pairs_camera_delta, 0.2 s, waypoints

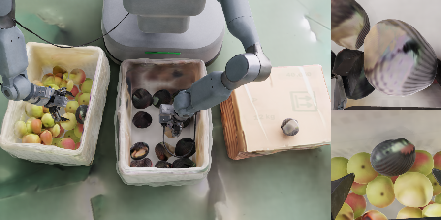R -399 -5 1810, 52 27 81, -16 96 -22, 101. L 33 82 1895, -15 36 92, -2 -93 36, 76. Camera 1924, 2 -34 -94

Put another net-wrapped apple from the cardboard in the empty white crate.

R: position x=+0 y=+0 z=+0 rotation rx=+0.0 ry=+0.0 rz=+0.0 grip=+1 | L: position x=+0 y=+3 z=+5 rotation rx=+0.6 ry=+0.4 rz=+0.2 grip=-41
